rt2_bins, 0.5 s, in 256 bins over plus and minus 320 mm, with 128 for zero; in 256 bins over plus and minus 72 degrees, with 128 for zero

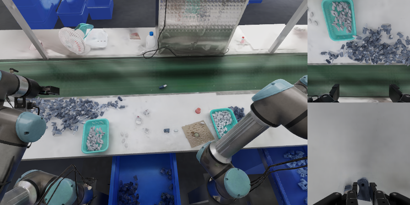R 422 -827 79, -1 1 -100, -100 0 1, 25. L 381 440 428, 48 -1 -88, 2 100 -1, 88. Camera -93 -2 1047, 54 -4 -84, -5 -100 1

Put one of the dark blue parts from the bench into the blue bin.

0 128 136 137 128 128 128 255 128 128 128 128 128 128 0
